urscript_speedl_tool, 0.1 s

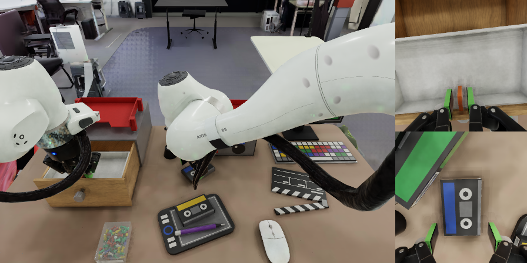R -18 569 514, 11 99 9, 62 0 -79, 80. L -310 488 419, -1 99 14, 100 0 1, 25. Camera 598, 0 62 78, 100 0 0

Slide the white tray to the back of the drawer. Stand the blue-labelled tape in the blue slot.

speedl(in_tool([-0.010, 0.000, 0.031, 0.00, 0.00, 0.00]), a=5) # right
rq_move(33) # right
speedl(in_tool([0.008, -0.002, -0.009, 0.00, 0.00, 0.00]), a=5) # left
rq_move(255) # left
